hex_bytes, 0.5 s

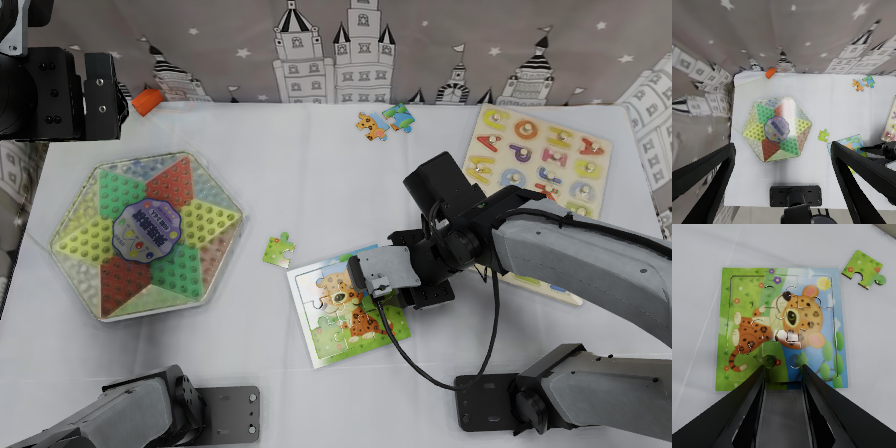R 77 659 150, -49 86 -15, -31 -1 95, 38. L -244 370 251, -2 88 47, 100 0 5, 98. Camera 684, 1 94 35, 100 -1 0

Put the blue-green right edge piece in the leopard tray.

8007FD7FB8028047F4A6C800800800800800800000
